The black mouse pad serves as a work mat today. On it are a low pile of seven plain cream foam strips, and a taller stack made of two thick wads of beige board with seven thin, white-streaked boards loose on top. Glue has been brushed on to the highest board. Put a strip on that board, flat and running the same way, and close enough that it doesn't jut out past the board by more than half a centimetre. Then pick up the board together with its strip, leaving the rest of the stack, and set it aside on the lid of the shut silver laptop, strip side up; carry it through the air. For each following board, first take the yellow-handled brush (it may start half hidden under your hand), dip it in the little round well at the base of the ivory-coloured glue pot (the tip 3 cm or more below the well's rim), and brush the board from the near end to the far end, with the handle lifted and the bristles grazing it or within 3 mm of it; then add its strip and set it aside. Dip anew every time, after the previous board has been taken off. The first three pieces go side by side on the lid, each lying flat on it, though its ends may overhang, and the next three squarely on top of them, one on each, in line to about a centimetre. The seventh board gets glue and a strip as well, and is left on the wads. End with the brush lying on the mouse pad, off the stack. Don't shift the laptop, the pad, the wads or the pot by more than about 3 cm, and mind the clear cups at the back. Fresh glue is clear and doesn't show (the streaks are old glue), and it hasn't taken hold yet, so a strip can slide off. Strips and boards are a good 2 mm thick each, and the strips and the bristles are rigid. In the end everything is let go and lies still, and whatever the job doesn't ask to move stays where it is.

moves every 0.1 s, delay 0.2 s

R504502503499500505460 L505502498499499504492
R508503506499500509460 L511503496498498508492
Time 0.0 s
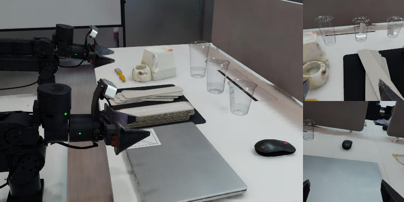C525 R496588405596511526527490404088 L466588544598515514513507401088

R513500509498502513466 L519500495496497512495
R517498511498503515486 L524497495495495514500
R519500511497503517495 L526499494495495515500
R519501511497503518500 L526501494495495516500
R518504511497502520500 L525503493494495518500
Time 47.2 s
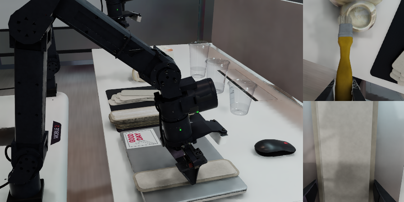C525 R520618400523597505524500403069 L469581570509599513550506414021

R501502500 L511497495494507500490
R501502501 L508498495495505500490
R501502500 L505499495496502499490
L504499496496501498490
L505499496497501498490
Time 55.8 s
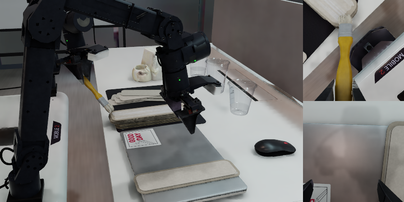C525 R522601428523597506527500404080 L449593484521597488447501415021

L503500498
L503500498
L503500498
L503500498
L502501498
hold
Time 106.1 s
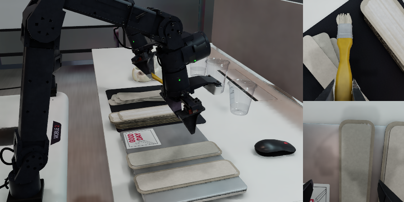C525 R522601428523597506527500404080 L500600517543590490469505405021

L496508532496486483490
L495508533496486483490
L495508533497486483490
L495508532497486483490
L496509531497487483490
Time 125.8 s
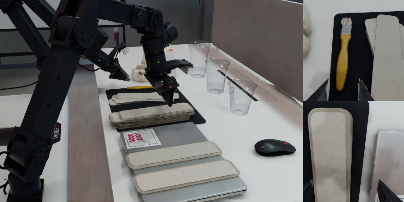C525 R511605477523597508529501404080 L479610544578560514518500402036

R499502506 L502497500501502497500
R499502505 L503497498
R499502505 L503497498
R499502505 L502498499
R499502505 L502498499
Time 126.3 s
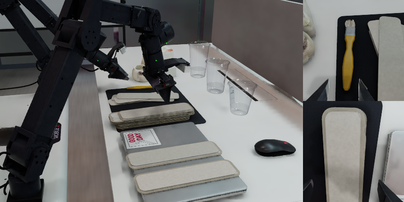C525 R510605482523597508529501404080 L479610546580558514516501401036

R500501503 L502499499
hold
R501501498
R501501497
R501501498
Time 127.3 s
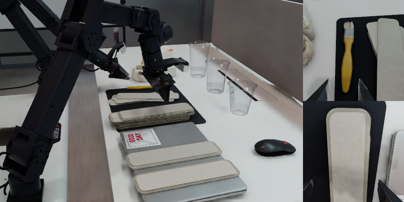C525 R509605483524597506528499404080 L479609545581557513516501401036

R494510498 L509510501
R492513498 L516514502500502500500
R494509500 L519515502
R496505501 L516510502
R498503502 L514506501500501497500
R499503502 L512507501
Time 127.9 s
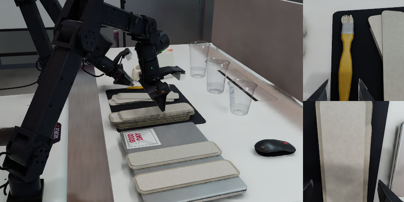C525 R506612481522597505528498404080 L485617546580559512514501401036

R499503501 L510507501
R499501501 L507503501
R500499501 L506502501
R500499502 L505504501
R500500501 L504506501
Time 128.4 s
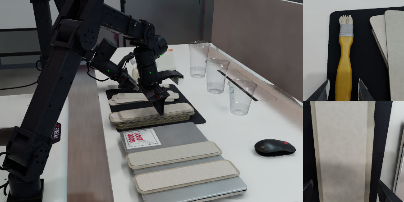C525 R505615481523597505528498404080 L488621547581558511513501401036

R500501501 L504505501
R500501501 L502502501
R501501502 L500502500
L499503500
L499502500
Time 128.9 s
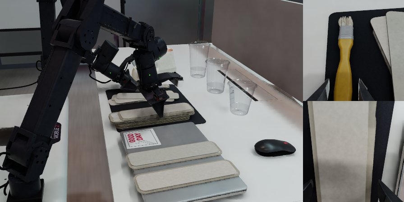C525 R505617481523597505528499404080 L490622547582557511513500401036

L498502500
L498503500
L498503500
L498502501
L498502501
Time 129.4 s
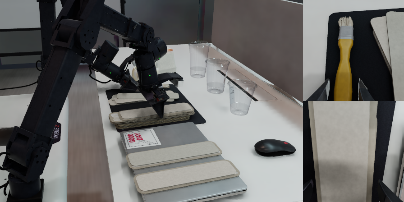C525 R505617481523597506528499404080 L490622547582557511513500401036

L498502500
L498502500
L498502501
L499502501
L499502500
L499502500
L499502500
L499502500
R500500500500499501482 L499502500500501500463
R500501500500499501482 L499502500500501500463
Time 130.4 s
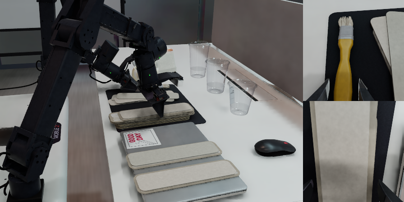C525 R505616481524597506528499404080 L490622547582557511513500401036

R500500500500500501491 L498501502500499501478
R500500500500500500495 L498501502500499501479
R500501500500500500495 L498502502500499501479
R500501500500500500495 L499501502500499501479
R500501500500500500505 L499501502
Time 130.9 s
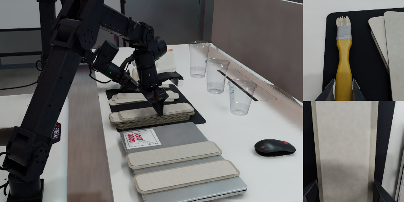C525 R505616481524597506528499404069 L490622546582557509512500401021

L499501502
L498499502
L497496501
L497491500
L498486498
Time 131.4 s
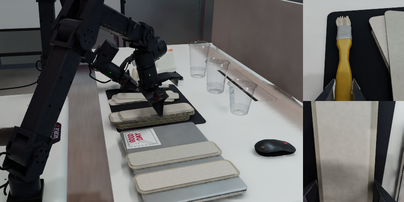C525 R505616481524597506528499404069 L489622547581558510513500401021

L502486497500501497490
L505483496500502495490
L507481495499503494490
L508479494499503494490
L509479494499503493490
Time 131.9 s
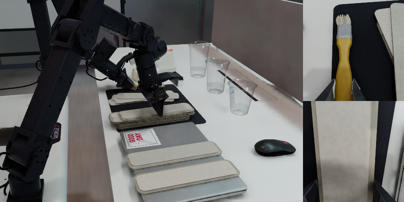C525 R505616481524597506528499404069 L485621548577562513515502401021

L510478494499503493490
L511478494499503493490
L511481494499503493490
L512483495499503493490
L513484495499503492490
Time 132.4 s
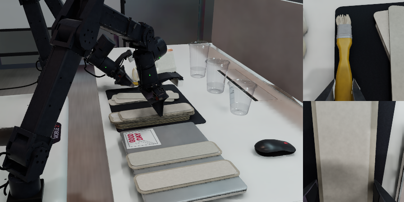C525 R505616481524597506528499404069 L484618548577563513515502401021

L513483494499503492490
L513483494499503492490
L513483495499503492490
L511486496499503493490
L507491497499502496490
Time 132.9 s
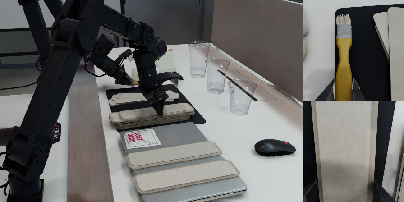C525 R505616481524597506528499404069 L485616548579561513515502401021

L503495498
L501498499
hold
hold
hold
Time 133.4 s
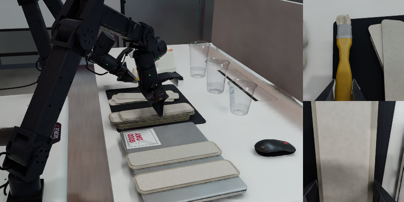C525 R505616481524597506528499404069 L487614547581558511513500401021

R499496500
R499492500
R500484499
R501478498
R504474491
R506473483
R508478477
R510482473
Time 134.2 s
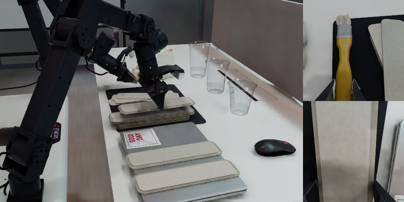C525 R506608479523597506529499404069 L487614547581558511513500401021

R509488474
R508491477
R505492483
R502495490
R501496492
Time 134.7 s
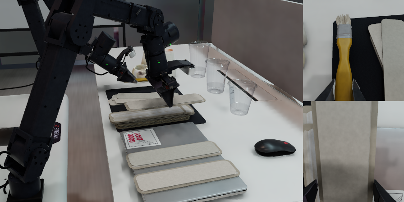C525 R512602468524597506528500404069 L487614547581558511513500401021

R501496492
R503494492
R503495492
R502496492
R501495493
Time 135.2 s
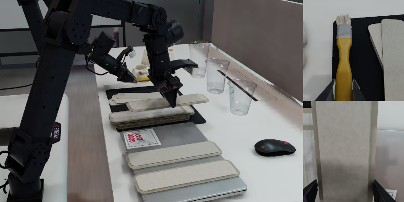C525 R514601464524597506528499404069 L487614547581558511513500401021

R501495493
R500496494
R499498497
R498498499
R498498500
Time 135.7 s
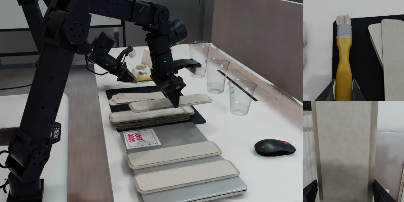C525 R515600462524597506528500404069 L487614547581558511513500401021

R498499500
R498498500
hold
hold
hold
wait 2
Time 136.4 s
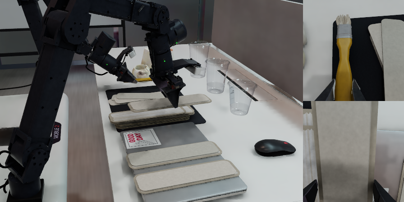C525 R515600462523597506528500404069 L487614547581558511513500401021

R499503494 L496494500500499503490
R497506488 L492488501499497506490
R495512480500502500500 L487479504497495512490
R494516475 L481477506496494517490
R494519474500502500500 L477477507496493520490
R495520476501502499500 L475480509495492522490
R496522481 L477479513495492522490
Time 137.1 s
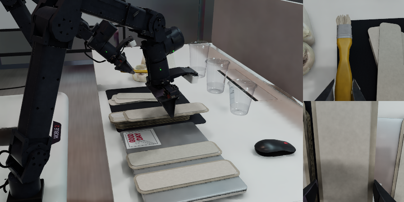C525 R511605451522597505526499403069 L483603548570570511518498402021

R497522485501501499500 L479479515495492522490
R500521491 L482480515495493522490
R501519494 L483481516495493522490
R501516498 L485482518495493521490
R501513499 L486485518495494519490
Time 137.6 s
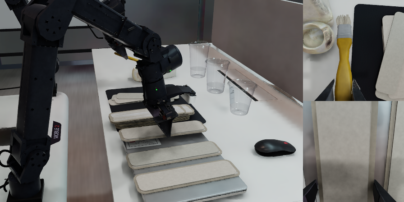C525 R509615444523597505525500403069 L476590555543589512531497405021

R502509500 L489491512496496514490
R501507499 L491494509497498512490
R501506499 L493493509497498511490
R500505499 L494493510498498510490
R500505499 L494495508498498509490
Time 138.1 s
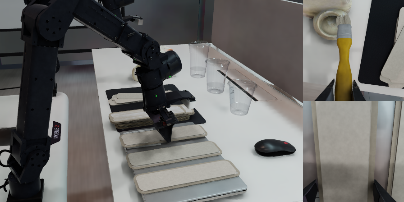C525 R509617444524597506525500403069 L474585562523597508539499408021

R500504499 L494498505499499506490
R500504499 L494498504499499505490
R500504499 L495496505499499505490
R500503499 L496496507499499506490
L495497507499499506490
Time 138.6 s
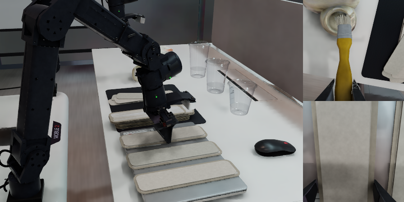C525 R510618444523597506525500403069 L473583565515599506541499409021

L495498506499499506490
L495499503499500504490
L495499501
L495499500
L496500499
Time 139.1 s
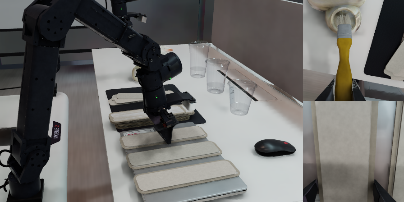C525 R510618444523597506525500403069 L473582567511599505542500409021

L496500499
L496500499
L497500500
L498500500
hold
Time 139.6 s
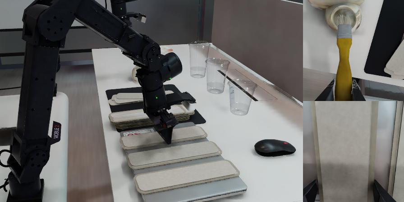C525 R510618444523597506525500403069 L473582567510599504542500409021

hold
hold
R500500500500501500514 L503506502499500504490
R500500500500501500512 L507512504498500507490
R500499500500501500507 L511520505496500510490
L512522505496500511490
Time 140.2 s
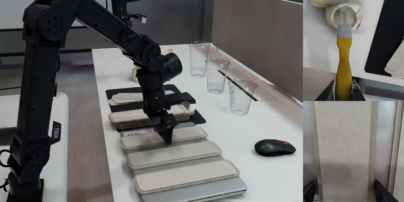C525 R510619444523597506525500403080 L474584568505600503542500409021

R500492500 L510520504496500510490
R500485500 L507516503496500508490
R504475496 L505511502497500507490
R508468493 L504510501497500506490
R513471485500499499500 L502506499498500504490
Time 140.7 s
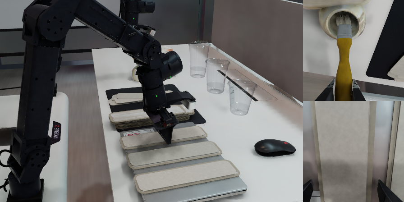C525 R509615443522597505524500403080 L479592571491600497542501409021

R515477478 L500502498
R516481475
R517482476500497499500
R517482477500497499500 L495494497501500497490
R517483477500497499500 L491487496503500494490
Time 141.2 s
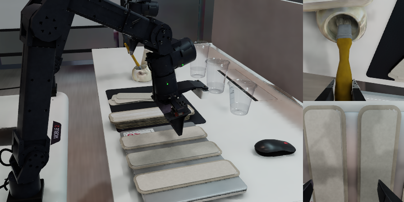C525 R517605433522597505524499403080 L479594571488599495542501409021

R510488487 L487476494505500488490
R503495496 L486471493506500485490
R500498502 L485476485505503486490
R501498502 L486484477504506489490
R501498502 L489495470501510493490
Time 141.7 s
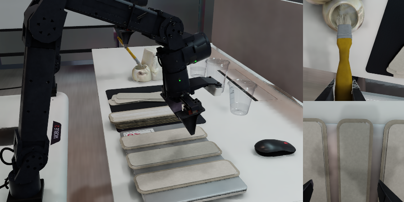C525 R522601427523597505525499403080 L473584567505600503542501409021

R501498502 L492501467500512495490
R501498502 L492505466500512497490
R501498501 L492504464499513497490
L492504465499512497490
L492505465499512497490
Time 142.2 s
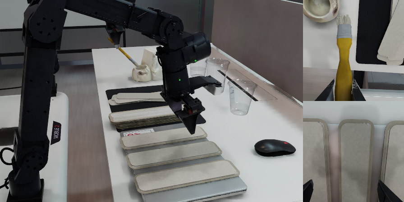C525 R522601428523597505526499403080 L467583551511599503523500403021

L492505465499512497490
L492505465499511496490
L492504465499511496490
L492504466500511497490
L492505466500511497490
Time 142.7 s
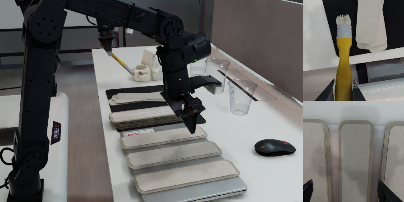C525 R522601428523597505526499403080 L462585533516599499501498400021

L492505466500511497490
L492505466500511497490
L492505465499510497490
L492505465499510497490
L492504465499510496490
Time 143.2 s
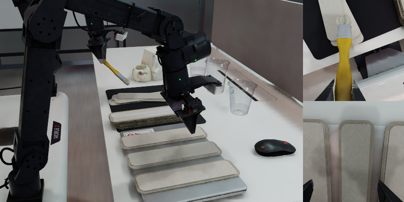C525 R522601428523597505526499403080 L458588516518598495480499402021

L492504465499511496490
L492505465500511496490
L492506465500511497490
L492506465499510497490
L497503478499506498490
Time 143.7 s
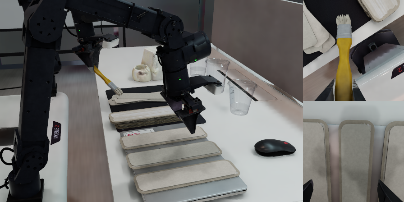C525 R522601428523597505526499403080 L453590499520598491460500408021

L498504480499504498490
L497505479499504498490
L496505477499505497490
L498506481499503498490
L499506485
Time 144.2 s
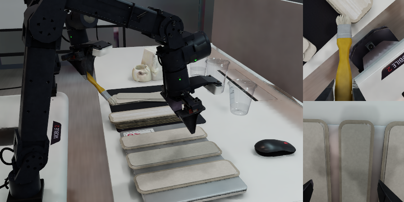C525 R522601428523597505526499403080 L450592489521597489450500414021

L500506488499500498490
L500505490
L501504494
L501504494499500499490
L500505494
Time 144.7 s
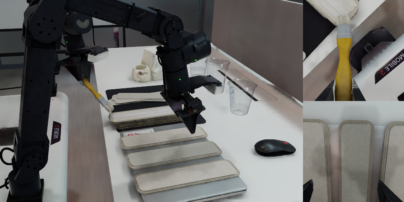C525 R522601428523597505526499403080 L449594484521597488448501415021

L500506493
L500505493
L501503495
L501502497
L502501498
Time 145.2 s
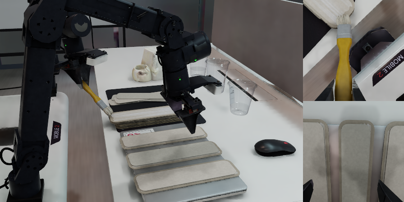C525 R522601428523597505526499403080 L448596482521597487447500415021

L502501498
L502501499
L502501499
hold
hold
hold
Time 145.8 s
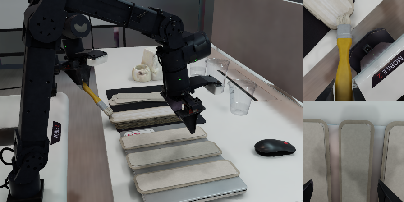C525 R522601428523597505526499403080 L449596482522597487448501415021

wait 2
L503502500
L507503501
L513503503
L517503504
L524501505
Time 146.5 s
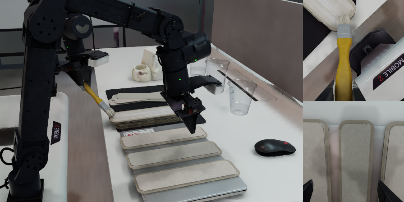C525 R522601428523597505526499403080 L451597482523597488449501414021

L530499505
L534498507
L534498507
L535498507499503500490
L535499506499503500490
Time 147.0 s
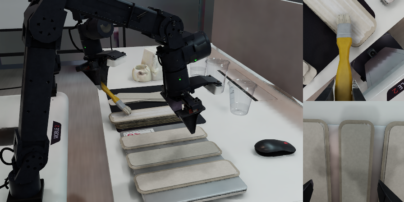C525 R522601428523597505526499403080 L465598487522597489450501414021

L535499506
L535498506
L535498506
L534498507
L531498507
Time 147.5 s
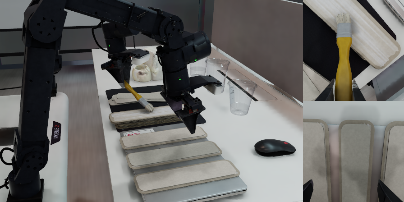C525 R522601428523597505526499403080 L483598492523597488449502414021

L527498506
L518499503
L513499502
L512498501
L511498501
